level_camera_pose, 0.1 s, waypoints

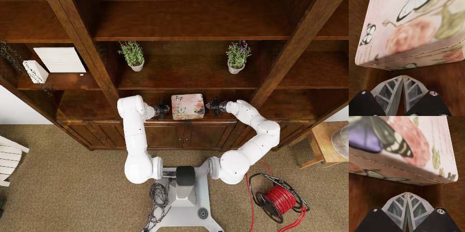R 248 1218 771, -56 67 48, -7 -62 78, 0. L -67 1215 744, 53 66 54, 7 60 -80, 0. Camera 1264, -1 87 49, 100 1 0
R562804443444567548493438578000 L483804436553566554507560420000

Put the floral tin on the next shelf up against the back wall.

R559804442443566548493438578000 L485804436552566554507560420000
